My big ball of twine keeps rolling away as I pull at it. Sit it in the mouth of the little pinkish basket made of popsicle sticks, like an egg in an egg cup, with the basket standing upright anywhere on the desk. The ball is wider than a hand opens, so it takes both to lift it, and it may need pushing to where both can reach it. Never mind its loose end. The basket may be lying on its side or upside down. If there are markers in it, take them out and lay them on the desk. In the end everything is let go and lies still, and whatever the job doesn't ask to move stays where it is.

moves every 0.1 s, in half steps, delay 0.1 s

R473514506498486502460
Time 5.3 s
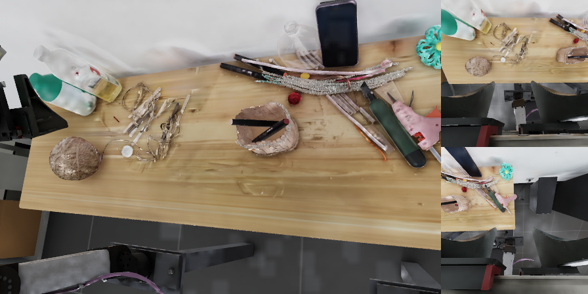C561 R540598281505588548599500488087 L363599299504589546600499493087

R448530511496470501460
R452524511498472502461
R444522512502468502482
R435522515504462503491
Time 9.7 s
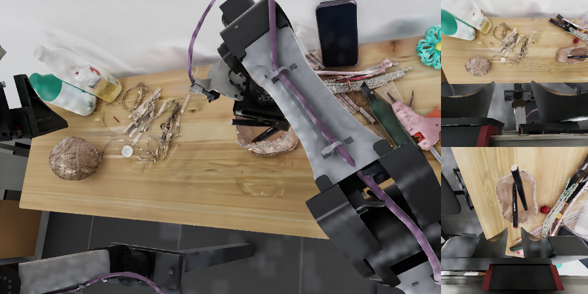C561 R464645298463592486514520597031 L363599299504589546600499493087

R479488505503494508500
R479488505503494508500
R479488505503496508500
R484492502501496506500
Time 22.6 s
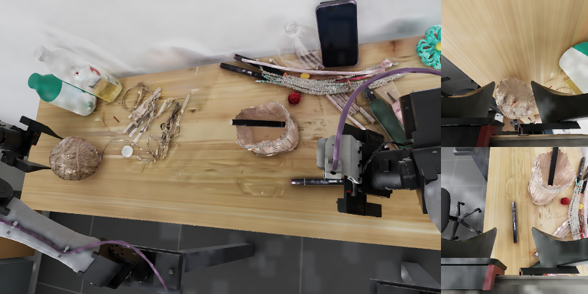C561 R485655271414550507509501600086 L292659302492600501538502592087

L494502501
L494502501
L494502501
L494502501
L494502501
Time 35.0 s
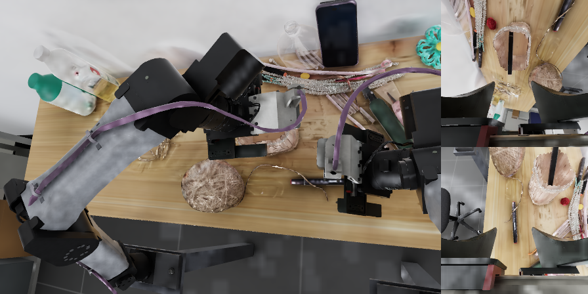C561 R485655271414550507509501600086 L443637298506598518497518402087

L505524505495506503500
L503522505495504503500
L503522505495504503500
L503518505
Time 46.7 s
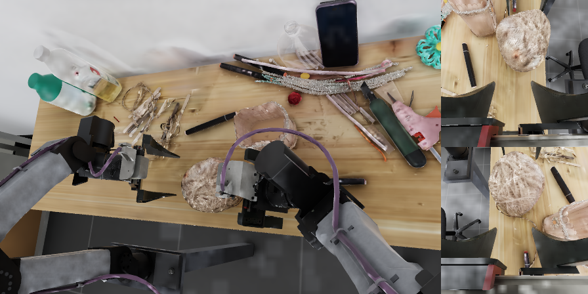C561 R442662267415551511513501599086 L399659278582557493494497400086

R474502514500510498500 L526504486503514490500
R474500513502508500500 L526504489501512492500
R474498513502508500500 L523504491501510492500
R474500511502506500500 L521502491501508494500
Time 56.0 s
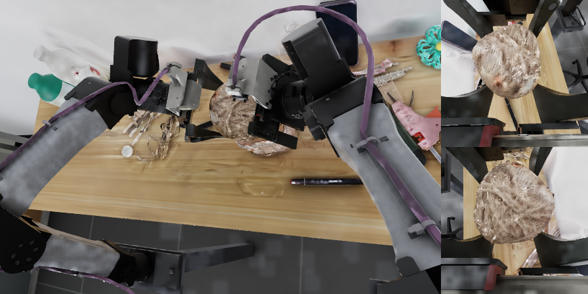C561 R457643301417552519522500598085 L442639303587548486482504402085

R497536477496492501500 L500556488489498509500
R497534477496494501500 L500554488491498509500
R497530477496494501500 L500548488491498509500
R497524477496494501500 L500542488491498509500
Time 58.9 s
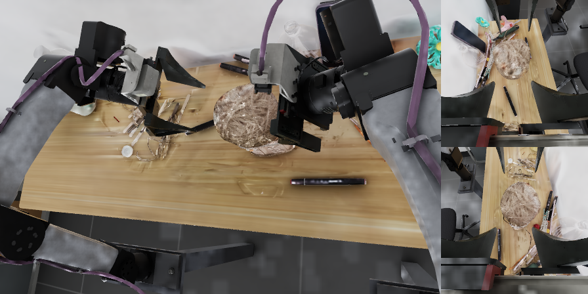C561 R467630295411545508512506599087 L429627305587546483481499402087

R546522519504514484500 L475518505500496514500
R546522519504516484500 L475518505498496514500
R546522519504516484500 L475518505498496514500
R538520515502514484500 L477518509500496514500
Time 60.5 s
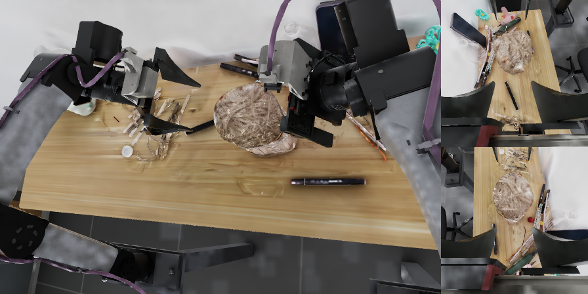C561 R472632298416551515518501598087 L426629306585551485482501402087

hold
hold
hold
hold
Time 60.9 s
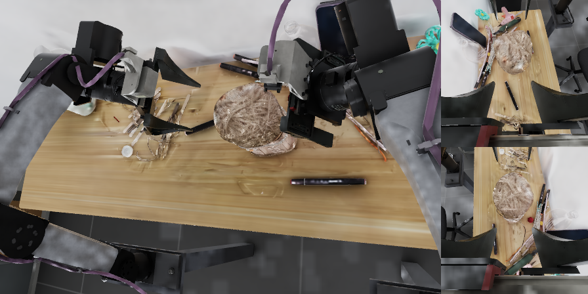C561 R472632298416551515518501598087 L426629306585551485482500402087

hold
hold
hold
hold
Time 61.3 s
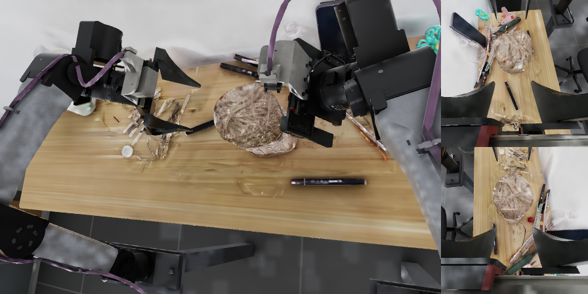C561 R472632298416551515518501598087 L426629306585551485482500402087

done
